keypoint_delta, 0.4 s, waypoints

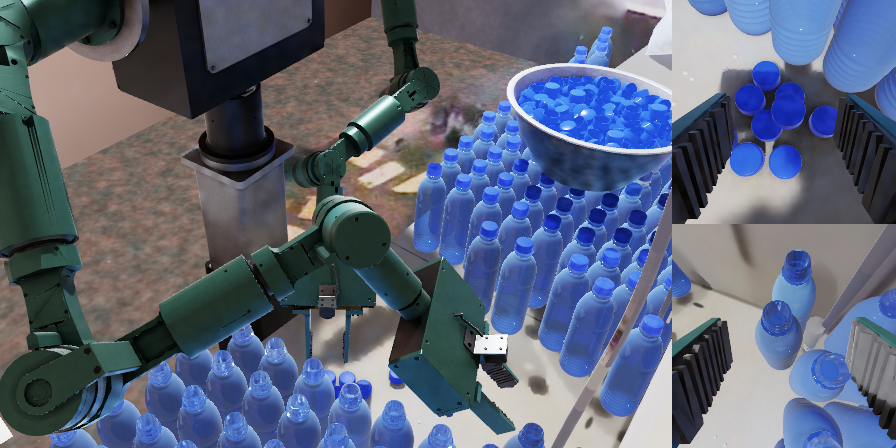R 193 618 450, 64 74 -18, -27 -1 -96, 58. L -14 784 659, -1 75 -66, -100 0 2, 50. Base. Camera 873, 0 62 78, 100 0 0

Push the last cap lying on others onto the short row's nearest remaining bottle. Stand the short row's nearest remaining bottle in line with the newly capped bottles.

R500500500499500495501500504 L499512488495501501495501498 B500500500
